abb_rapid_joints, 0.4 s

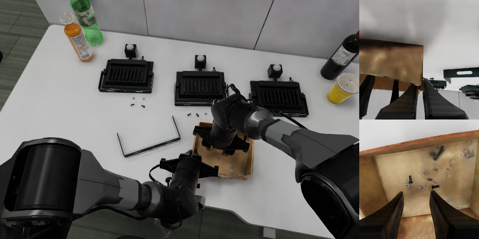R joints 41 115 -68 -1 50 50, 278 -84 41, 0 0 -100, -18 -98 0, 36. L joints -76 118 -57 78 48 38, 240 -20 50, 73 -4 -68, -2 100 -8, 6. Camera 13 -28 705, 45 9 -89, 19 -98 0
T_ROB_R: MoveAbsJ [40.7,114.9,-68.3,-1.5,50.2,49.5], vmax, fine, tool0;
T_ROB_R: g_MoveTo 35.7;
T_ROB_L: MoveAbsJ [-76.0,118.2,-56.8,77.8,48.0,38.1], vmax, fine, tool0;
T_ROB_L: g_MoveTo 6.1;

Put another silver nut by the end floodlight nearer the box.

T_ROB_R: MoveAbsJ [40.5,113.1,-66.6,-2.4,50.4,35.1], vmax, fine, tool0;
T_ROB_R: g_MoveTo 36.3;
T_ROB_L: g_MoveTo 3.3;
